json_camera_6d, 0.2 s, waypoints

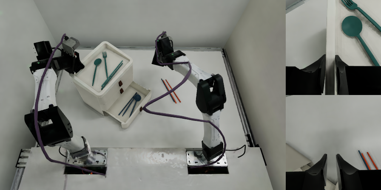R 74 -196 1037, -17 -29 94, 95 19 23, 15. L -308 -152 887, 47 -35 81, 83 48 -28, 16. Camera 964, 2 -50 -87
{"right": {"position": [0.074, -0.196, 1.037], "rotation": [0.249, -0.938, -0.243, 0.953, 0.192, 0.233], "gripper": 0.015}, "left": {"position": [-0.308, -0.152, 0.887], "rotation": [0.292, -0.802, -0.521, 0.830, 0.483, -0.278], "gripper": 0.016}}

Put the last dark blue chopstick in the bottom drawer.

{"right": {"position": [0.084, -0.173, 1.075], "rotation": [0.056, -0.982, -0.182, 0.973, 0.012, 0.231], "gripper": 0.015}, "left": {"position": [-0.308, -0.152, 0.887], "rotation": [0.289, -0.807, -0.516, 0.835, 0.476, -0.277], "gripper": 0.000}}
